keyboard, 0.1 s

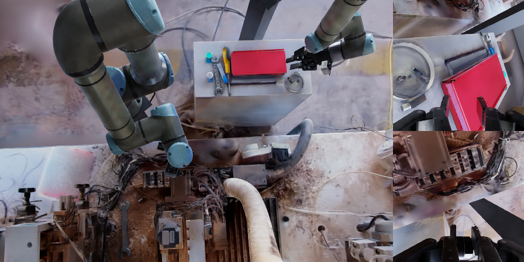R -83 1306 146, -12 98 16, -95 -16 26, 24. L 404 1409 527, -79 61 -2, -59 -74 32, 42. Camera 1658, 0 99 16, 100 0 0

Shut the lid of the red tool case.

R> d28 w23 q5 l1 x24 L> d13 r5 w2
